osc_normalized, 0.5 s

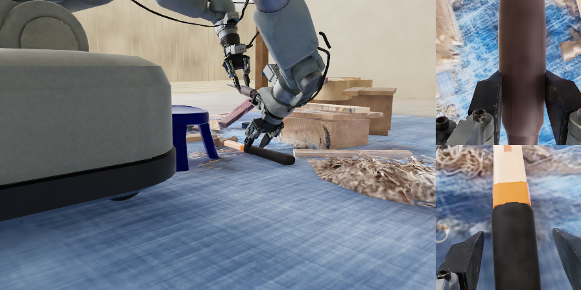R 415 -60 19, 14 63 -76, 98 -21 0, 50. L 543 100 172, -6 -44 -90, -89 43 -15, 26. Camera -425 -827 245, 66 72 -19, 74 -68 0

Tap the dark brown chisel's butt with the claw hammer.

[0.018, 0.086, -0.013, -0.078, 0.020, -0.008, -0.01, 0.003, 0.000, 0.003, 0.000, 0.000, 0.000, 1.00]
